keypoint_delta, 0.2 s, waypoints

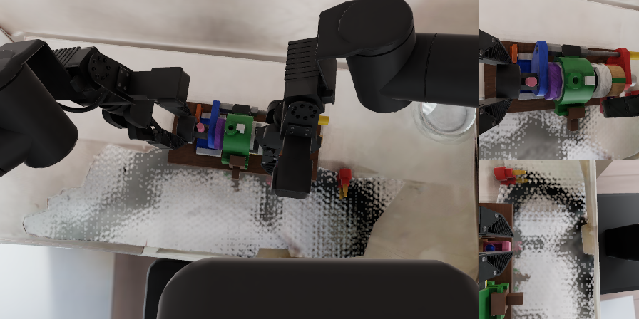R 63 784 153, -4 97 -25, -99 0 15, 20. L -100 788 222, 46 89 -6, -13 0 -99, 44. Camera 855, 0 98 21, 100 0 0

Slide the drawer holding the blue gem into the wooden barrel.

R501500502481500505520500499 L500500500506500543494500457
